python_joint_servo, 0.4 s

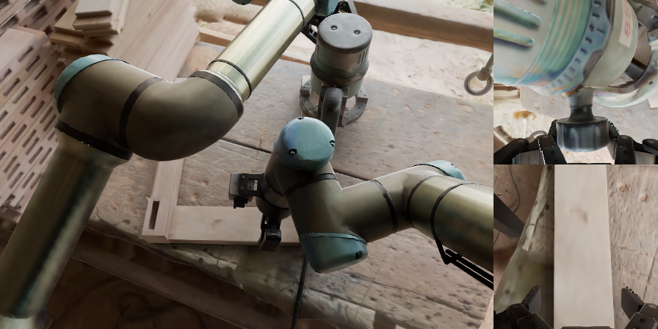R joints 114 -78 126 -145 -79 111, 361 59 58, 4 23 -97, 100 7 6, 88. L joints 67 -23 26 -95 -134 -8, 796 -88 141, -25 -64 -72, 16 71 -68, 53. Camera 71 -1 768, 50 14 -85, 14 -99 -8
right.servo_j([1.995, -1.360, 2.199, -2.537, -1.386, 1.943])
right.gripper.move(0.088)
left.servo_j([1.164, -0.407, 0.453, -1.654, -2.338, -0.143])
left.gripper.move(0.053)

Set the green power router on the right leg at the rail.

right.servo_j([1.997, -1.349, 2.197, -2.548, -1.386, 1.944])
left.servo_j([1.166, -0.410, 0.451, -1.657, -2.338, -0.142])
left.gripper.move(0.012)
